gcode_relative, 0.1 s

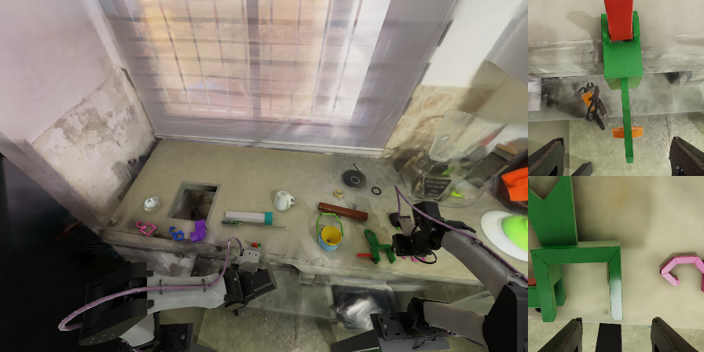R 218 -426 86, 19 -1 -98, -7 -100 0, 39. L 179 108 63, 61 -9 -79, -23 -97 -6, 58. Camera -79 64 875, 64 -3 -77, -4 -100 0

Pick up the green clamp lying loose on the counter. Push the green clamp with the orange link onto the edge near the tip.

T1 G91 G1 X0.3 Y-0.2 Z0.2 A0.0 B0.0 C0.0 S37.6
T2 G91 G1 X0.0 Y-0.6 Z-2.1 A0.0 B0.0 C-0.3 S57.5
